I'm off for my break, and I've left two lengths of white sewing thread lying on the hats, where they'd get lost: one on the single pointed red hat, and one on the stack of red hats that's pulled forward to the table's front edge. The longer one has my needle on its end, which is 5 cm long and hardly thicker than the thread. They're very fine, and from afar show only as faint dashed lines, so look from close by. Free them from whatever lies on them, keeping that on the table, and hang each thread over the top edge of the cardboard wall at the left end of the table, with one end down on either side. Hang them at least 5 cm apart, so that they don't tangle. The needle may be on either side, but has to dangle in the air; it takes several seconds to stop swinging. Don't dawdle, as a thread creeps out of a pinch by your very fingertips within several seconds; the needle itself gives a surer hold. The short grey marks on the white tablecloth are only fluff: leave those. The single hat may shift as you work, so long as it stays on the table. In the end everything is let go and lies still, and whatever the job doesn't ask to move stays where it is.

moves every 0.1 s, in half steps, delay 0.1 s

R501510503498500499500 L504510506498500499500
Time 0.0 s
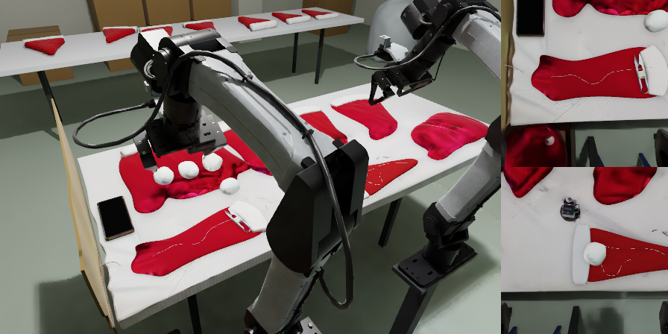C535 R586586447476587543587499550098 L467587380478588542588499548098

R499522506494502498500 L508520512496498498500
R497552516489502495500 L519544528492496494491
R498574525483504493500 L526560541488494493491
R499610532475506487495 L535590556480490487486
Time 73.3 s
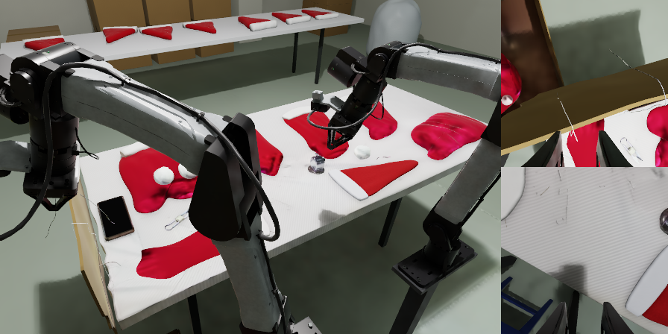C535 R553612432469594517550501587024 L419592355462592513474476593025

L497496501
L497496501
L497496501
L497496501
L497496501
L497496501
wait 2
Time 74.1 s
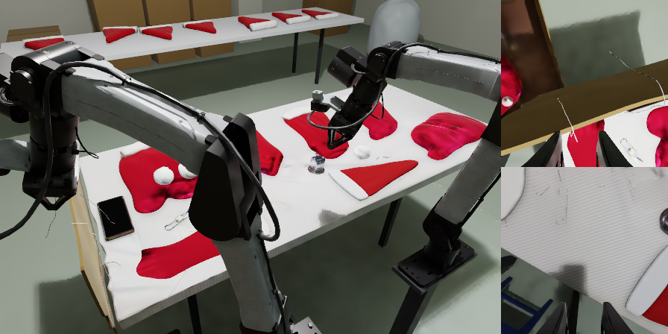C535 R553612432469594517550501587024 L418591355461591513474475593025

hold
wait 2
L510504507500506500500
L519506510498512499500
L551510524494528498500
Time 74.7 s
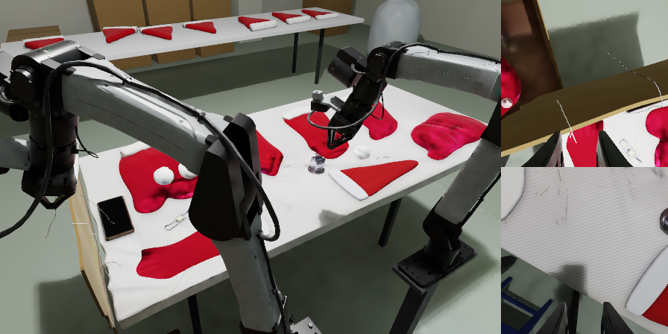C535 R553612432469594517550501587024 L418591355460591514475475594025

L579516534491540496500
L604520547486556496500
L617522552484566497500
L618538550481572498500
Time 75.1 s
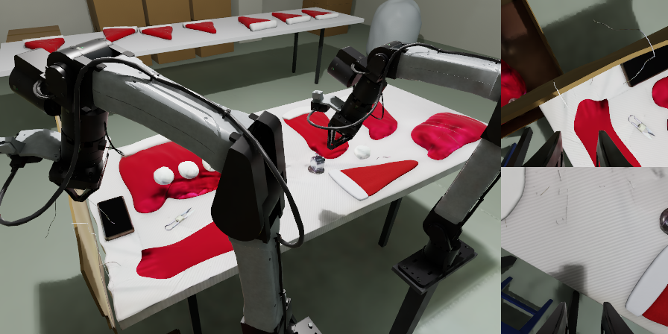C535 R553612432469594517550501587024 L430592361463591517496480598025

L613550546481574498500
L608576542478570491500
L607596539474566485500
L599622534471562481500
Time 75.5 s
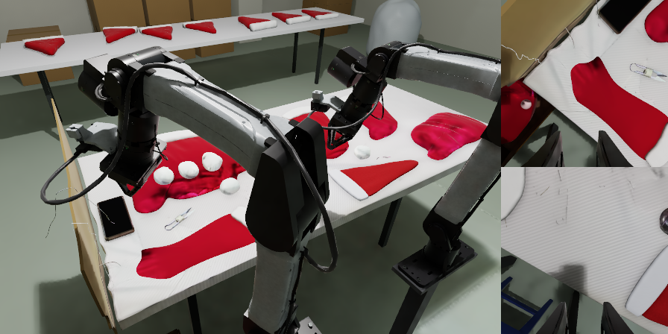C535 R553612432469594517550501587024 L448598370471593521534489593025

L591638526471558481500
L586646517471556481500
L584648512472554479500
L581644509471554481500
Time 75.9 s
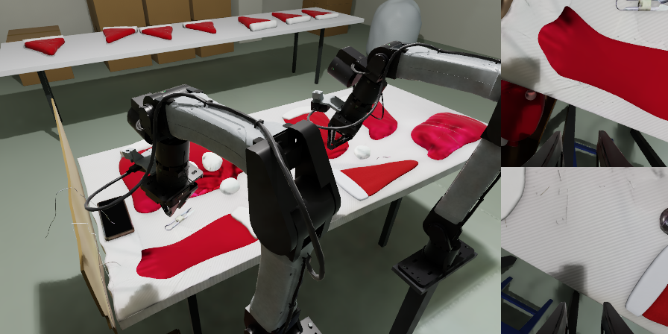C535 R553612432469594517550501587024 L462619377486598515562497578025

L579646508469552480500
L573638503469546480500
L562626496471540481500
L546606489478528486500
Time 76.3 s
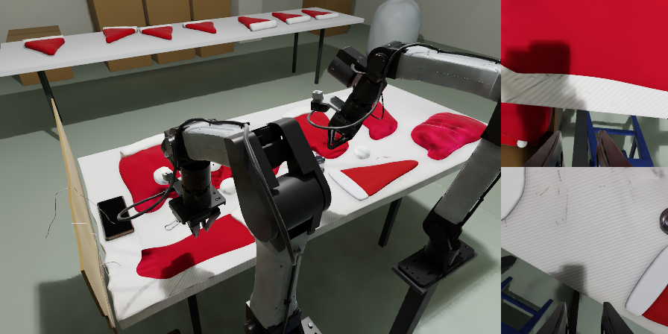C535 R553612432469594517550501587024 L473639382496600506581500559025

L537594485483518488500
L530590480487508490500
L527588479489504491500
L525584476489500491500
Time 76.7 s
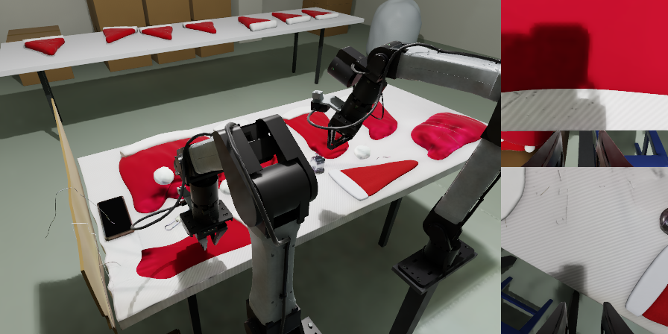C535 R553612432469594517550501587024 L476652384498600503586500550025

L525578476489500491500
L519558482488500493500
L514540488488498493500
L506528496490498493500
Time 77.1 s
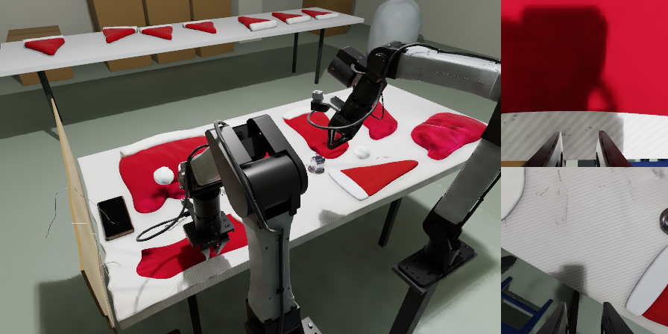C535 R553612432469594517550501587024 L477661384499600501587500549025

L499520506493498495500
L493512517
L491508520
L493508517
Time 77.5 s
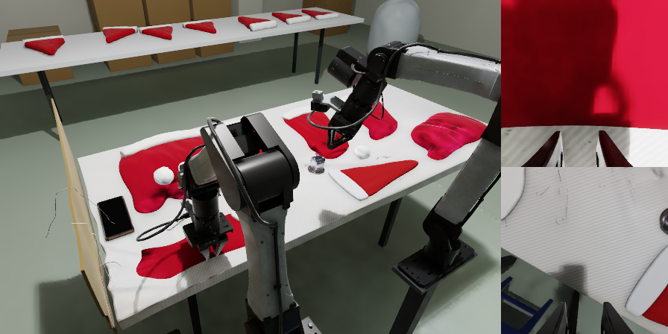C535 R553612432469594517550501587024 L476663386500600499587500549025

L497508512495498496500
L500510504495498496500
L503510497495498496500
L508510492495498496500
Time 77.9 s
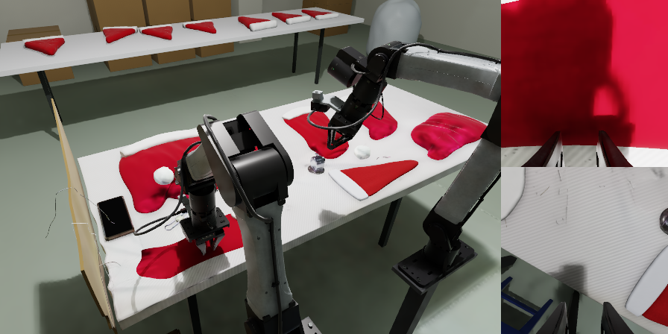C535 R553612432469594517550501587024 L474662390499600500587500549025

L508510492495498496500
L508510492495498496500
L508510492495498496500
L508508492495498496500
L504506495
L503504497
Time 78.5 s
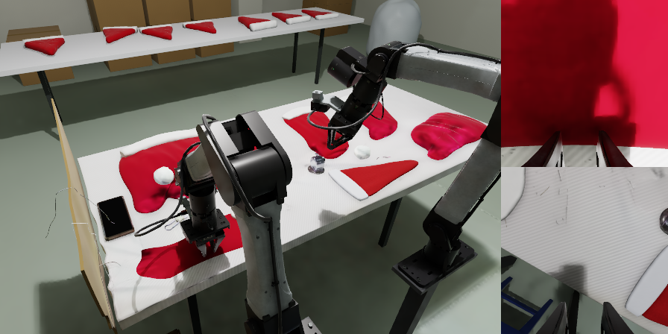C535 R553612432469594517550501587024 L475663389500600499587500549025

L501504498
L501502498
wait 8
L499506502
L498508506
L493508510
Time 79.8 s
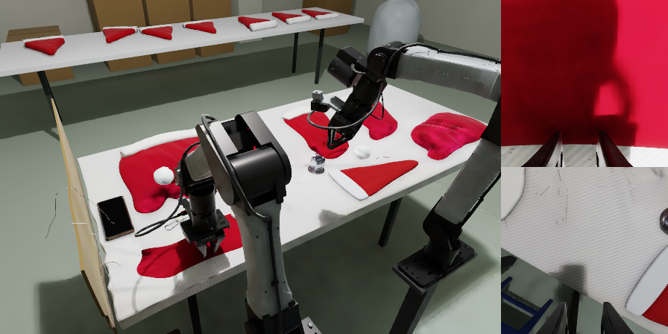C535 R553612432469594517550501587024 L475663389501600498587500550025

L492508514
L490508518
L490508519
L490508518
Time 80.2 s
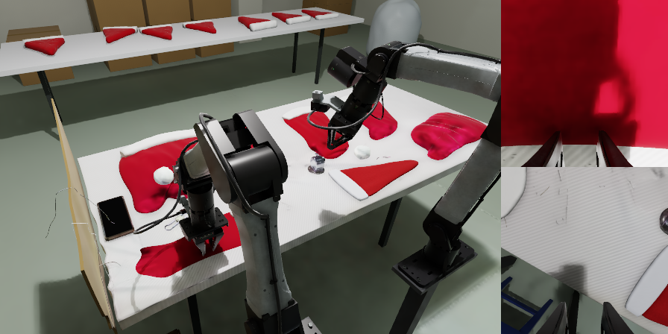C535 R553612432469594517550501587024 L474663391501600497587500550025

L490508518
L493510512
L497510507
L498508504
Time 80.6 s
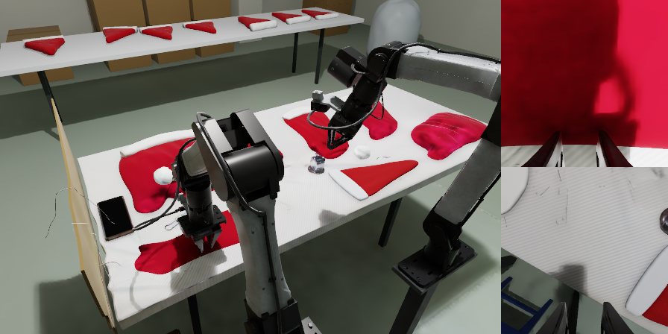C535 R553612432469594517550501587024 L472663393501600497587500550025

L498508504
L498508504
L498508504
L499508502
L499508502
L499508502
L499508502
L499508502
L499508502
L499508502
L499498502
L499486502
L499458502
L496428505
L495398507514500508505
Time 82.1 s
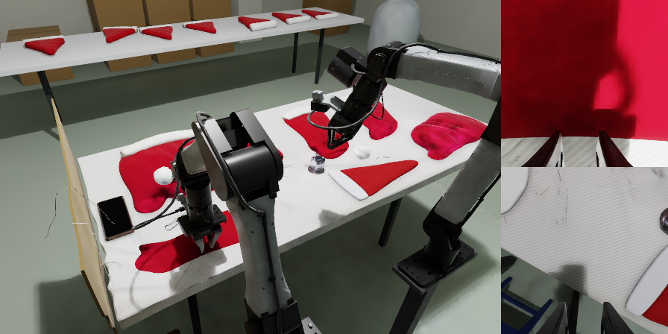C535 R553612432469594517550501587024 L473662392503600493587500550025

L492376508524500515505
L495348496539500521511
L497334486547500527509
L502340475545500526511
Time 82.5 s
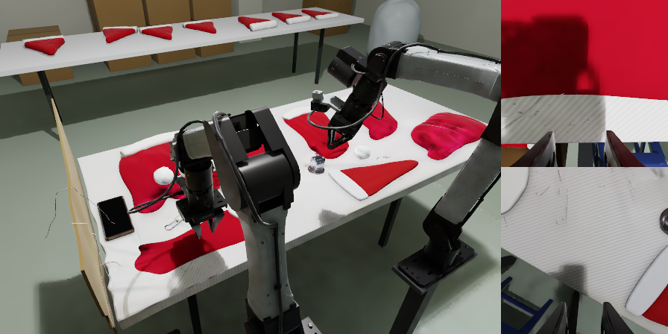C535 R553612432469594517550501587024 L473645391498600503587500550036

L509362465538500523507
L507398464528500516507
L503418467522500514500
L502438475518502510500
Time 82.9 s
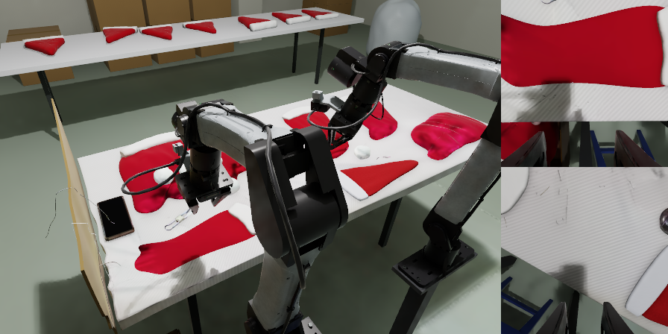C535 R553612432469594517550501587024 L475623387486597522586500550047

L501450483516502509500
L499462491512502507500
L499470493510502507500
L498474495508502506500
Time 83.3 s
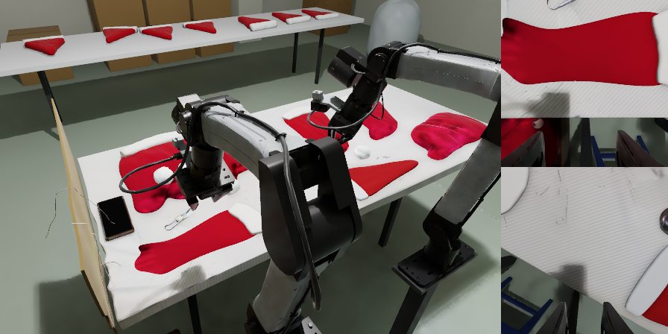C535 R553612432469594517550501587024 L475619385484595526586500551048

L498474495508502506500
L498474495508502506500
L498474495508502506500
L498478495507502503500
L499486497
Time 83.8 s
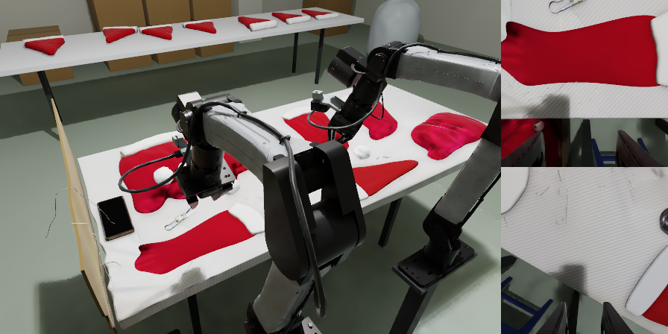C535 R553612432469594517550501587024 L475617385483594528586501550048

L499494502
hold
hold
hold
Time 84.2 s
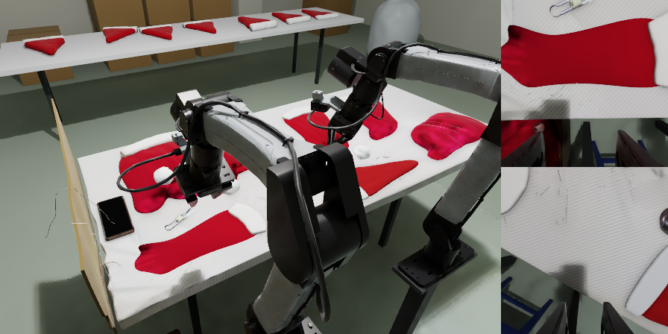C535 R553612432469594517550501587024 L475616385483594530587500550048

hold
hold
hold
hold
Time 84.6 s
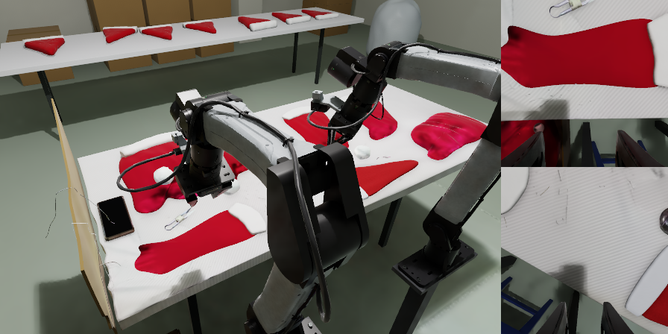C535 R553612432469594517550501587024 L475616385483594530587500550048

hold
hold
hold
hold
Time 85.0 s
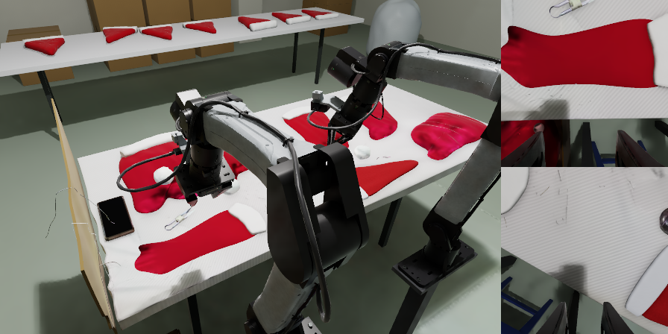C535 R553612432469594517550501587024 L475616385483594530587500550048

hold
hold
hold
hold
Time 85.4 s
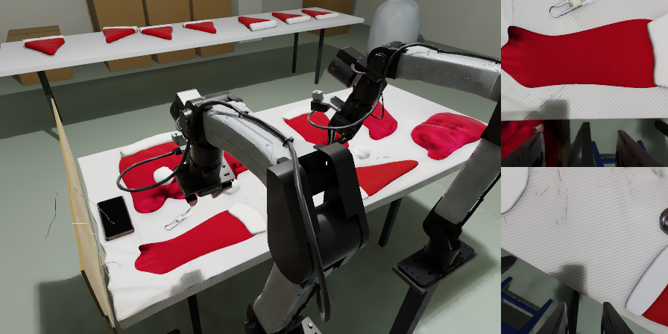C535 R553612432469594517550501587024 L475616385483594530587500550048

done
